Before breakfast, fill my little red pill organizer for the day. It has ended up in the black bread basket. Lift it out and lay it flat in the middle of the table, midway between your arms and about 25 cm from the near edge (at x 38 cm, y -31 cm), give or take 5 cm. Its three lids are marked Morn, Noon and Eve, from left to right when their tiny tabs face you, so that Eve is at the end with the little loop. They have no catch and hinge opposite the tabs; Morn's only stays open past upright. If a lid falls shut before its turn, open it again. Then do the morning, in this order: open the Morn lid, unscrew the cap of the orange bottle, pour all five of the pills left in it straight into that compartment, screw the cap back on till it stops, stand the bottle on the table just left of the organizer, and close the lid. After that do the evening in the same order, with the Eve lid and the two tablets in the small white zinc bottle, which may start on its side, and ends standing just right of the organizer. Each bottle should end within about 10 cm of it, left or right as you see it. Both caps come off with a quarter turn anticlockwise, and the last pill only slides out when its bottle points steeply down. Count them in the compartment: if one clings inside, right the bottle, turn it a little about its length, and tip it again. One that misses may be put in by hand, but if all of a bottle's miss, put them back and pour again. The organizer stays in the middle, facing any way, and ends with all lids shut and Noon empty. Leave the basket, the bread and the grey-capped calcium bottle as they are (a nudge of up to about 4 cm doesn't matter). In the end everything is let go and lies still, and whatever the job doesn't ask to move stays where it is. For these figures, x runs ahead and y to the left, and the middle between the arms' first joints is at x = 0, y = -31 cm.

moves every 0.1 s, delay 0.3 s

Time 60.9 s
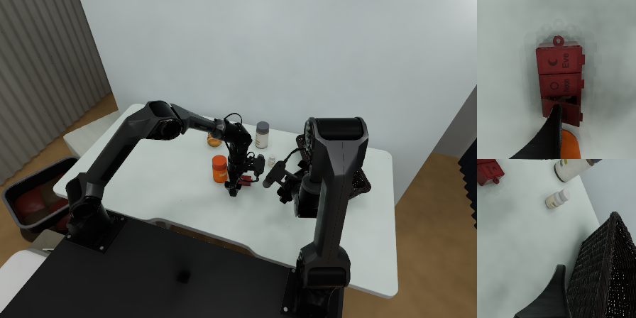C545 R546676408507550586556427538079 L499703418497600499484498401089

L499513497
L498495496499499501500
L498476497499499500500
L506469505501493497500
L515464513502487492500
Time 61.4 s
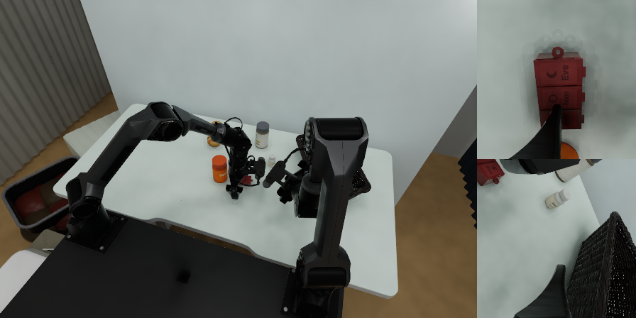C545 R546676408507550586556427538079 L500705418500600501484501401089

L523472519503483489500
L526479524503481487500
L527484526503480486500
L529487527503480485500
L530489527503480484500
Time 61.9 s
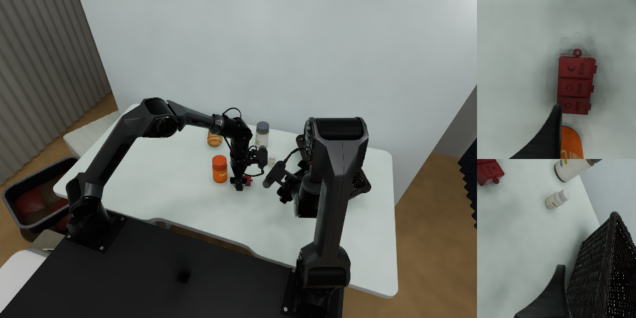C545 R546676408507550586556427538079 L505696423507600505499505400089

L530491527503481484500
L529493526502481484500
L530492527501481484500
L528492526501482485500
L525492523501485486500
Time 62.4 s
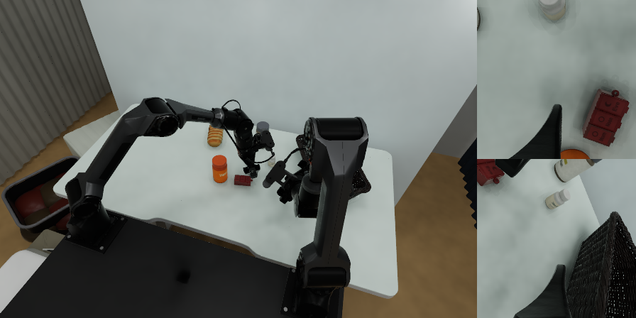C545 R546676408507550586556427538079 L515691434523596515526509404089

L521493519500487488500
L515495513500492492500
L513496512500493493500
L512496511500494493500
L512496511500494492500
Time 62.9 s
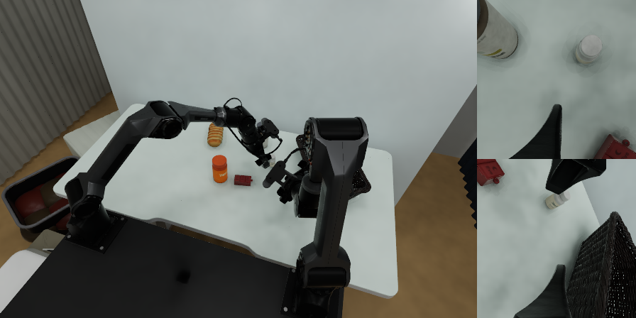C545 R546676408507550586556427538079 L523689442534592522545505411089

L512496510500494493500
L511496510500494493500
L511496509500494493500
L511496509500495493500
L509496508500496495500
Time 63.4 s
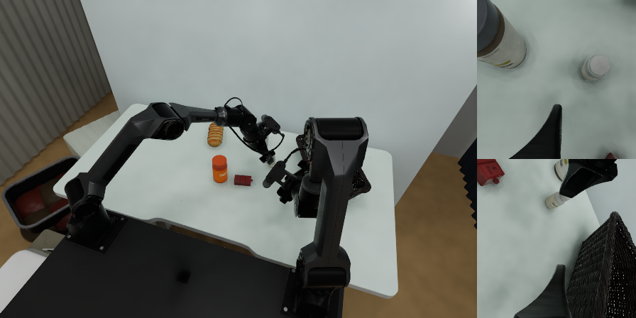C545 R546676408507550586556427538079 L526689445537589525551503414089

L507496506500497496500
L505497504500498497500
L504498503
L504498503
L504498503
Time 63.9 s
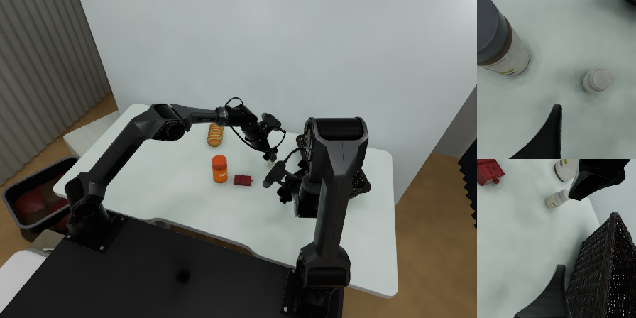C545 R546676408507550586556427538079 L527688447540588527554501416089

L503499503
L502499502
hold
hold
hold
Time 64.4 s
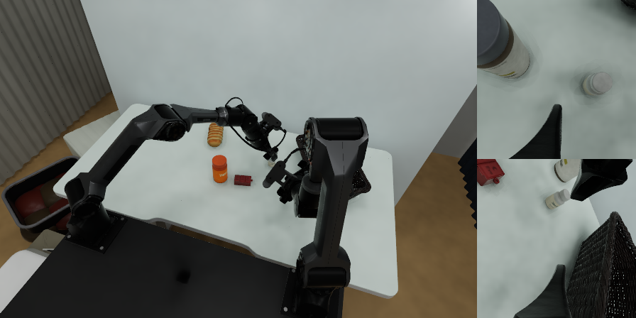C545 R546676408507550586556427538079 L528688447541587527555500417089

hold
L506510503501500499460
L511518506501500499460
L513522507501500499471
L508518505500500500491
L506514504
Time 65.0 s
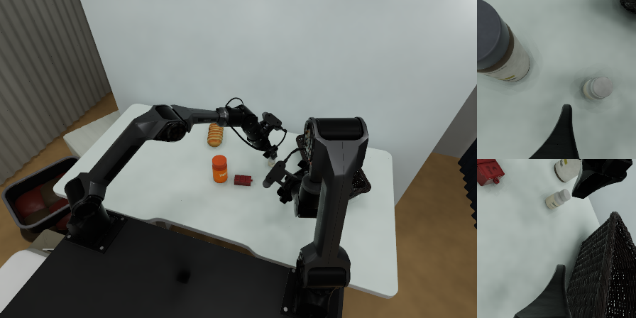C545 R546676408507550586556427538079 L530690449542586528556500417055

L505511503
L504510503
L502510501
L501510501
L501510500
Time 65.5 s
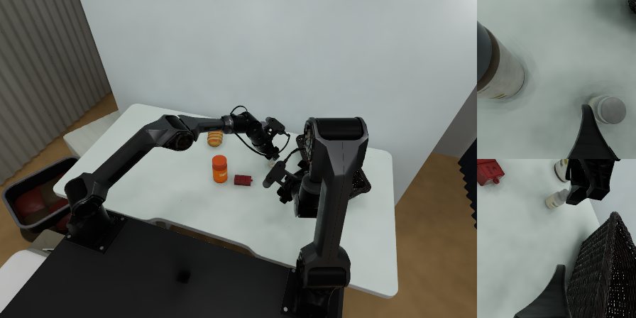C545 R546676408507550586556427538079 L534696451544585529556499417047

L501509500
L501509500
L499507500
L498504499
L497502498
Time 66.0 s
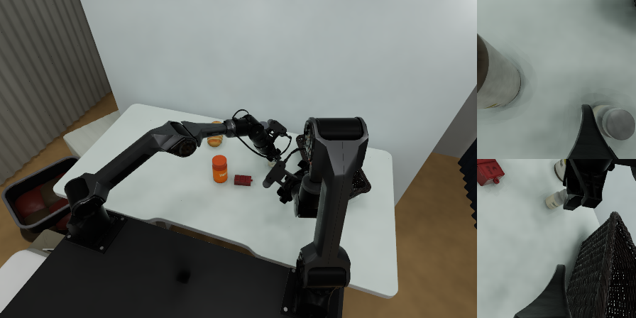C545 R546676408507550586556427538079 L536700452544585529556499417047

L497501499
L497501499
L497501498
L498501499
L498501499
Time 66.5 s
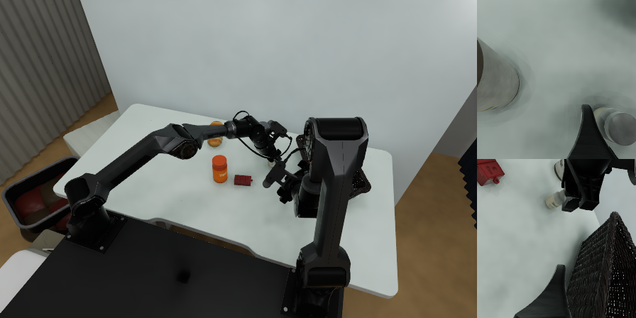C545 R546676408507550586556427538079 L536700452543585529556499417047

hold
hold
hold
L500500500501500500492
L500500500501500500492
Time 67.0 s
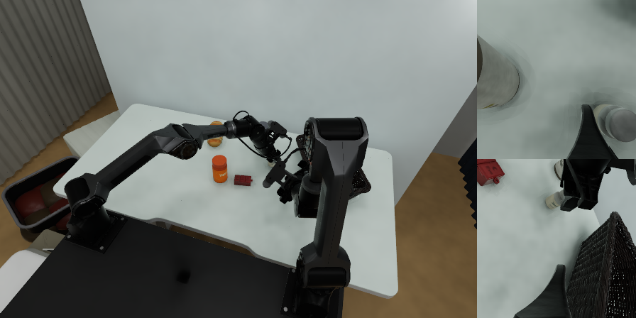C545 R546676408507550586556427538079 L536701452542586528556500417047

L500499500501500500485
L502497501501501499485
L503496501501500499485
L503495501501500499485
L502495501501500499485
L502496501501500499492
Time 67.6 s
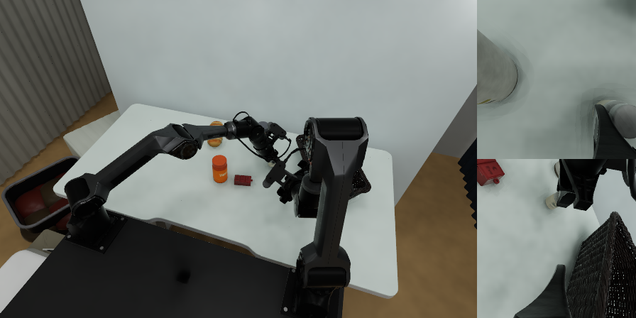C545 R546676408507550586556427538079 L535702451541587527556500417026

L502496501501500499492
L499484500499501499492
L495471499497501500490
L495475499
R489506507499498495500 L484476498493501501490
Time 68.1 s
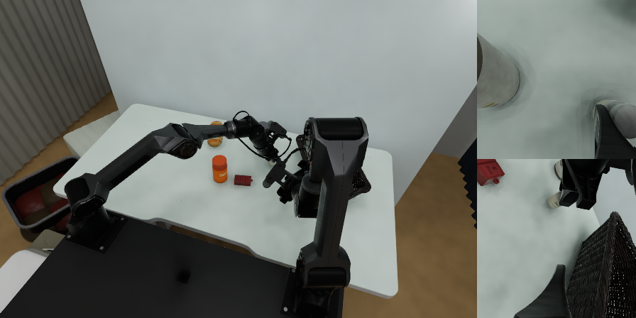C545 R546676408507550586556427538079 L535700452542586528556500417026

R478512514498495490500 L473479497488501501490
R475513517498495488500 L470482496487502501490
R474514519499496486500 L467481497485502499490
R472516518498496486500 L465481497484501497490
R471517516498496486500 L465483494484502496490
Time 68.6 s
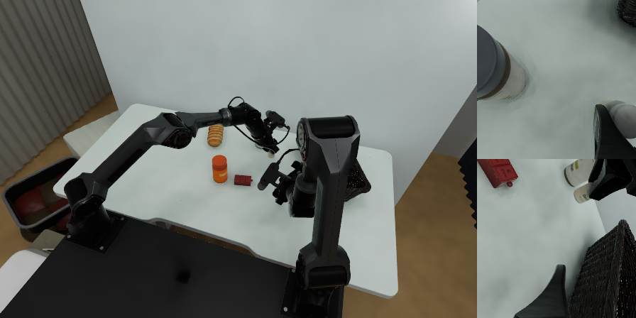C545 R539679410506551586548423543079 L531687451545587521554492416026

R470518514498496486500 L467483493485501494490
R468520512498497486500 L468483493486501493490
R466521511498497486500 L468482492486501493490
R477514508498498490500 L478488493489501495490
R477515506498499491500 L477487493490500493490
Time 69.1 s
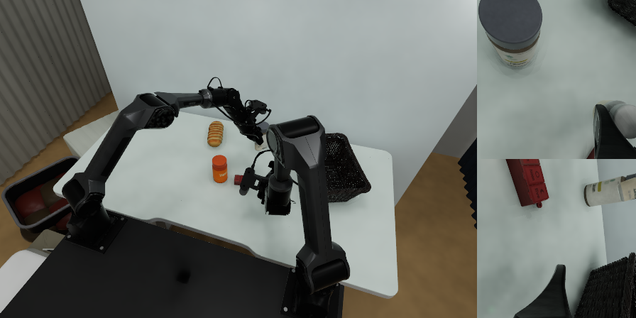C545 R526687416508551586528416547079 L517677451552585505552473419026

R473518506498499491500 L475486492489499492490
R467521506498499490500 L471483492488498490490
R477517510498499493500 L468479494488497487490
R491512514498500496500 L466477494488496486490
R500508514 L472481494490496488490
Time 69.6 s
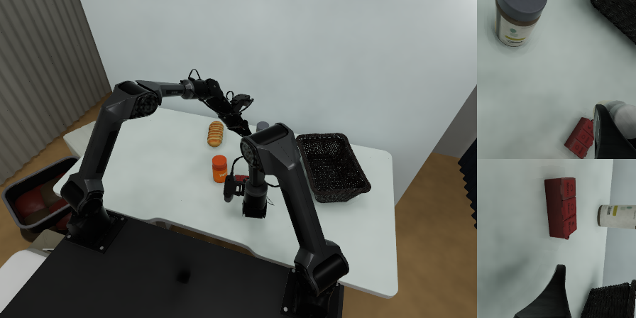C545 R513694418512550586512413549079 L508670449562578496550457424026

R502504509 L472480494491495487490
R502502505 L471478492492494485490
R501501503 L477482492493495487490
R501501503 L476479493495493486490
R501501503 L472477494495491484490
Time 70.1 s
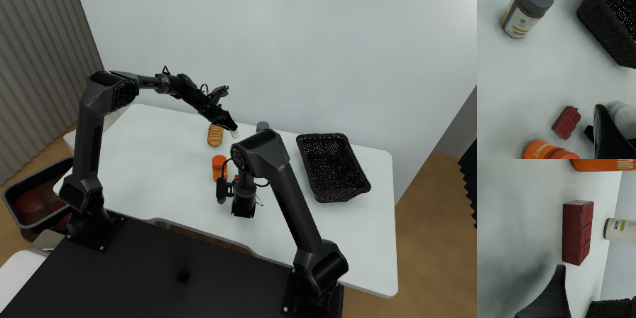C545 R510697421513550585507414550079 L495661449576565496547442434026

R501501503 L479482494496494487490
R501501502 L481482495497493487490
L481482496498492488490
L481482494499493488490
L487486495499495490490
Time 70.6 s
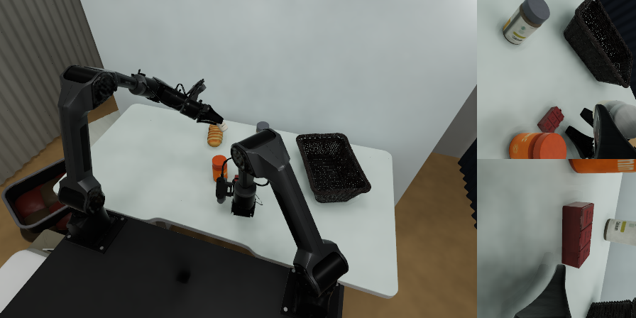C545 R510697422513551585508414550079 L484653448585552505545433441026

L490488496499496491490
L491490495499496492490
L491490495499497493490
L492491495500497493490
L493491496500498493490
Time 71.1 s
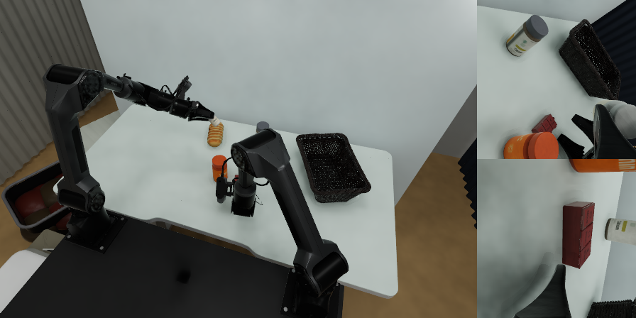C545 R510697422513551585508414550079 L478648447589543515544429445026

L494492496499498494490
L494491496499498494490
L494492496499498494490
L497494496499499494490
L499495496499500495490
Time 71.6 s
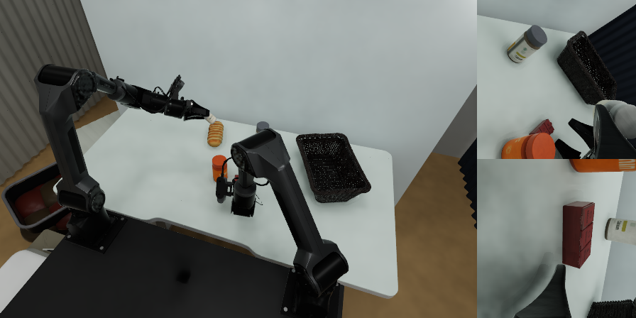C545 R510697422513551585508414550079 L475645447590539521544428446026

L501496496499501496490
L501497496499501497490
L501497496499501497490
L501497496498501497490
L501498496499501497490
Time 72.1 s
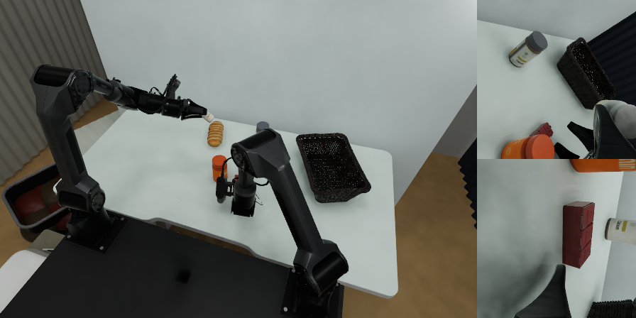C545 R510697422513551585508414550079 L473644447590537523544428447026

L501498498
hold
hold
hold
hold
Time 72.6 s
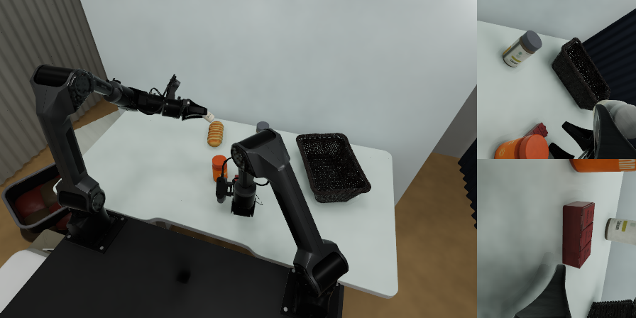C545 R510697422513551585508414550079 L474643446591535522541426447026

R505503509501499500500
R510507518501498500500
R509506521
R504503519
R499500513
R497500509
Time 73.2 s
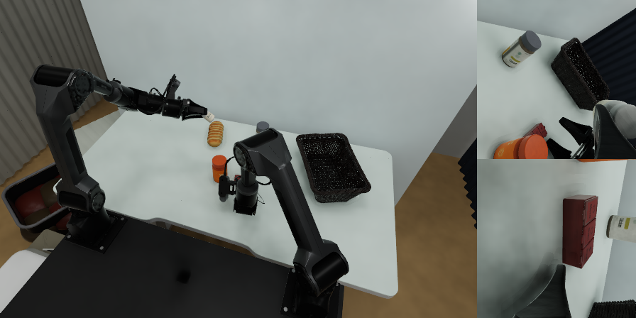C545 R514699426514551585509414550079 L474643446591534522541426447026

R497499505
R497498503
R497495501
R497493501
R497489501
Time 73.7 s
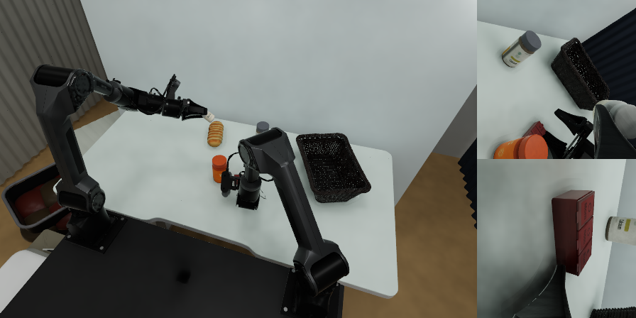C545 R514700429513551585509414550079 L474643446591534522541426447026

R497486501
R498484501
R500484500
R501484502
R502483504
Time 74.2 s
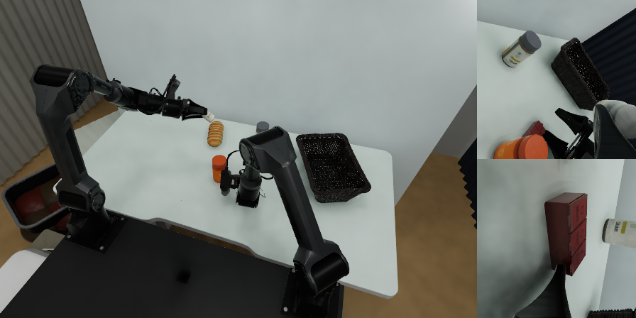C545 R513697430512551585508414550079 L474643446591534522541426447026

R503483508
R503483512
R503485516
R502486518
R503490523
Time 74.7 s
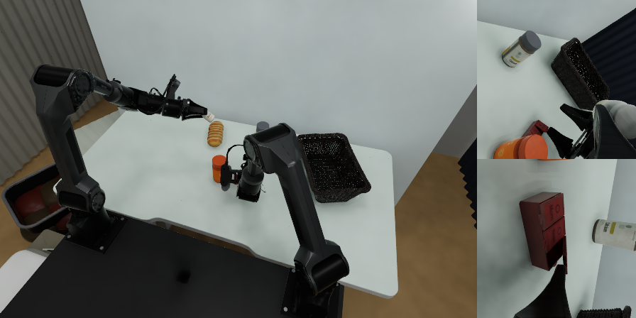C545 R514692432512552585507414551079 L474643446591534522541426447026

R504492527
R503494520
R501499509
R496492490501498501500
R493482477502497504500
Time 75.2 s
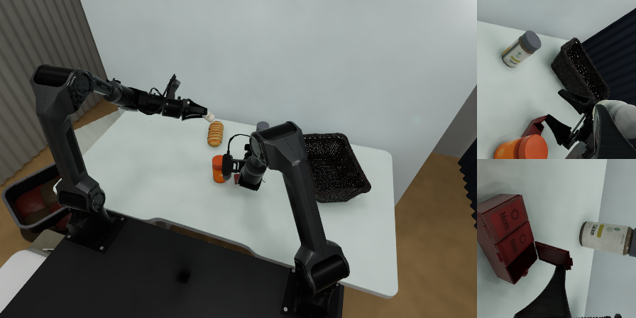C545 R515689442512550586509414550079 L474643446591534522541426447026

R492478474503497505500
R488469483508494510500
R485465490511491515500
R484464494511490520500 L503500497503503500490
R487464496510490522500 L507499494506506499490
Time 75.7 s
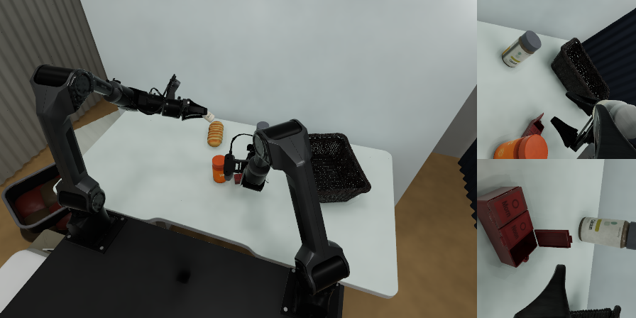C545 R515685435509551586512414549079 L474643446591534522541426447026

R488465496509490523500 L510498493509508498490
R488466495508490523500 L512497492510509498490
R488466495506489523500 L513496491511509497490
R487467495505488523500 L513495490511509497490
R487468494504488523500 L513495490511509497490
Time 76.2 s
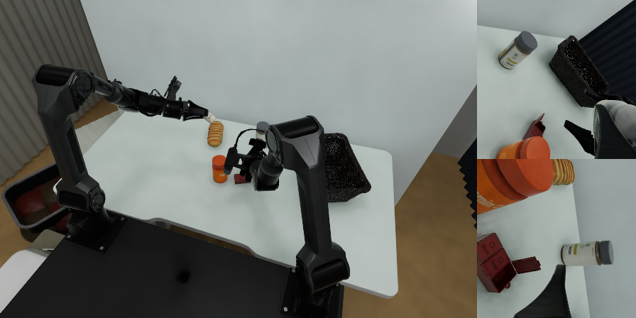C545 R511673433485540590532416543079 L476644445593532518536430439026

R487468493503488523500 L513496490511509497490
R487468492501487523500 L514496491511509497490
R487468492500486523500 L514496491511509496490
R487468492499484522500 L513495491511508496490
R486466492499483521500 L513495490512508496490
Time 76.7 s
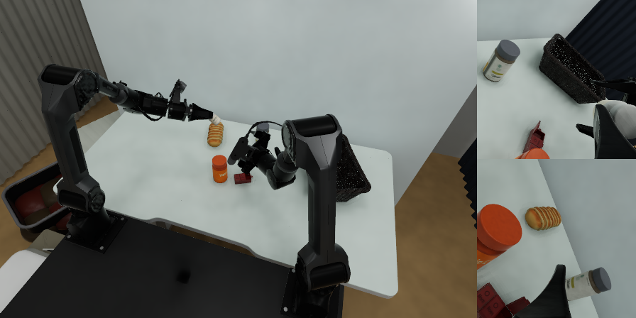C545 R507663433462530588552429547079 L480643442595527512527439425026

R486465493499483518500 L512495491511508496490
R487468493499484515500 L511495492510507496490
R489473494499486512500 L509496493508506497490
R491480495500490508500 L507497495505504498490
R493482495500491506500 L506497496504503498490
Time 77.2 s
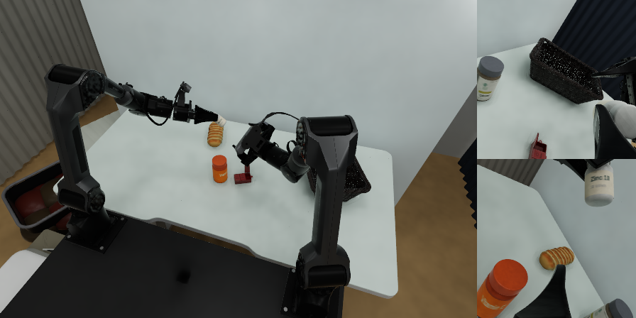C545 R504653431439521577559447561079 L484642439597522505516450415026

R493484495500491504500 L506497496503503498490
R494483495499491504500 L506497496504503498490
R493483495500491504500 L506497495504503498490
R493483495500492504500 L506497495504503498490
R494483495500492504500 L506496495503503498490
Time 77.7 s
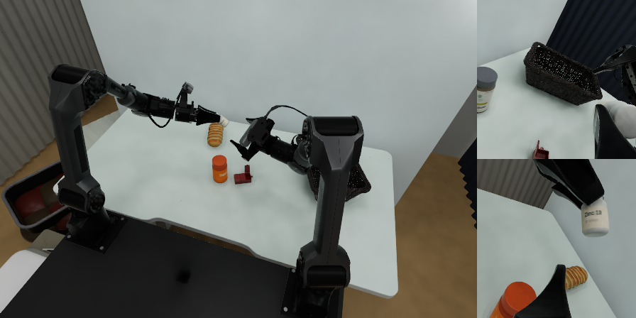C545 R502649430430518569556454569079 L486642438598520503512455411026

R495486495500494503500 L505497496502503498490
R496488496501495502500 L504497497
R497490496501497501500 L503498498
R497491497502498501500 L503498498
R497492497 L503498498
